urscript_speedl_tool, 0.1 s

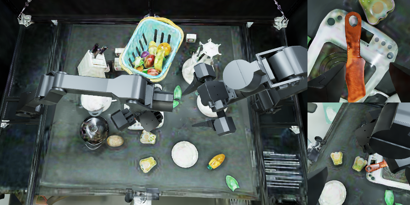R 98 572 157, -72 67 -19, -26 -1 96, 86. L -50 754 189, 0 100 0, -84 0 -55, 47. Camera 878, -1 96 29, 100 1 0

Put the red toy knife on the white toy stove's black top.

speedl(in_tool([0.000, 0.000, 0.000, 0.00, 0.00, 0.00]), a=5) # right
rq_move(0) # right
speedl(in_tool([0.018, 0.023, -0.044, 0.08, 0.04, 0.02]), a=5) # left
rq_move(115) # left
